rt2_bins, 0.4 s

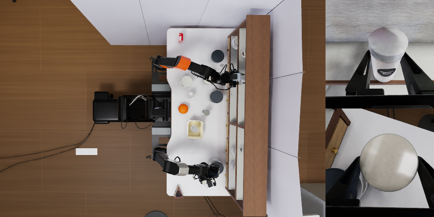R 334 -473 134, 26 -66 -70, -94 -35 -1, 76. L 498 197 344, 96 1 -27, 2 -100 1, 42. Camera 10 55 2001, 1 -3 -100, 100 2 1

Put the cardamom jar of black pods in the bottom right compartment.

0 138 117 124 127 130 109 82 134 128 127 128 128 128 180
